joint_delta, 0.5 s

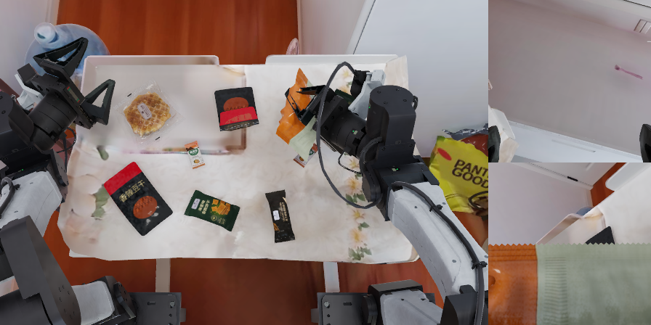R joints 8 73 33 10 -31 53, 344 -95 153, 66 61 -43, -7 -52 -85, 83. L joints 24 85 34 41 51 -97, 393 258 198, 88 -47 -11, 22 17 96, 97. Camera 1 1 864, 32 1 -95, 0 -100 -1

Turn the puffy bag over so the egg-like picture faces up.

R494556539617387684495 L373474521497517507501
